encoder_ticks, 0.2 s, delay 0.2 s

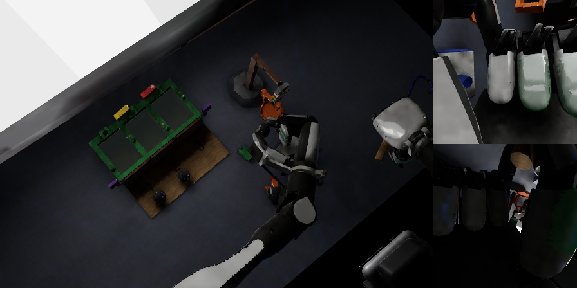R joints -75 -32 14 -113 -69 80, 240 -288 90, 5 25 -97, -96 28 3, 19, tips 30 95 69, 32 49 73, 19 75 5, 35 73 -7, 50 72 -24. L joints 34 -101 63 118 34 35, 437 -93 78, 62 14 -77, 23 -97 0, 27, tips 39 -104 66, 38 -52 69, 19 -76 8, 34 -74 -5, 46 -74 -24. Camera 274 178 1218, 17 -14 -97, -62 -78 0
1200,1683,2213,761,1258,2953,19,30,95,69,32,49,73,19,75,5,35,73,-7,50,72,-24,2433,902,2761,3393,2433,2447,27,39,-104,66,38,-52,69,19,-76,8,34,-74,-5,46,-74,-24

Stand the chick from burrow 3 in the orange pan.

1200,1683,2213,761,1258,2953,0,30,96,68,32,49,73,19,75,5,35,73,-7,50,72,-24,2423,883,2783,3388,2428,2455,0,39,-104,66,38,-51,69,19,-76,8,34,-74,-5,46,-74,-24
